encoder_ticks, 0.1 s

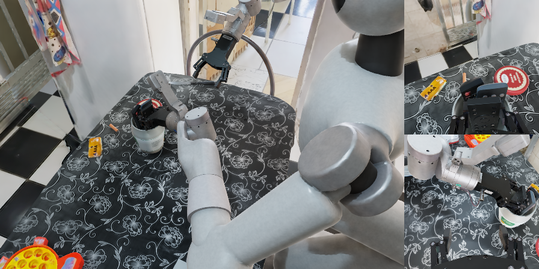R joints 110 70 -123 -108 70 9 42, 399 -106 274, 14 82 -56, 99 -17 0, 70. L joints -40 25 67 -97 -64 21 46, 548 0 158, 85 -28 -45, -31 -95 1, 41. Camera 68 611 916, 29 -60 -75, -90 -43 -1
3294,2845,645,823,2841,2149,2524,70,1596,2331,2812,940,1317,2286,2566,41

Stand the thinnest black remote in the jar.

3294,2845,645,823,2841,2149,2524,70,1599,2329,2815,946,1310,2297,2568,0
